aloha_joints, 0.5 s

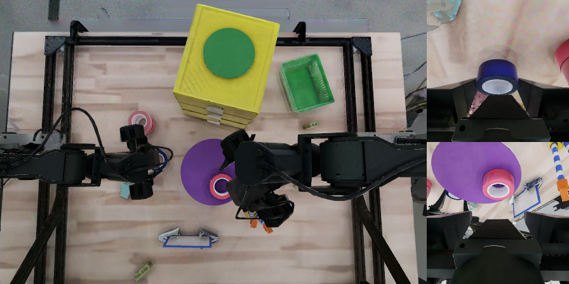R joints 1 93 78 -43 -16 -24, -50 -48 195, -29 52 -80, -87 -49 -1, 78. L joints -2 82 34 -13 -6 -10, 3 153 39, 8 -49 -87, 99 16 0, 57. Camera 1 3 699, 8 -2 -100, 0 -100 2
[-0.040, 1.439, 0.585, -0.223, -0.101, -0.169, 0.72, 0.010, 1.629, 1.368, -0.744, -0.281, -0.423, 0.99]

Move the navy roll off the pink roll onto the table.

[-0.033, 1.485, 0.541, -0.133, -0.092, -0.163, 0.60, 0.010, 1.629, 1.368, -0.744, -0.281, -0.423, 1.00]
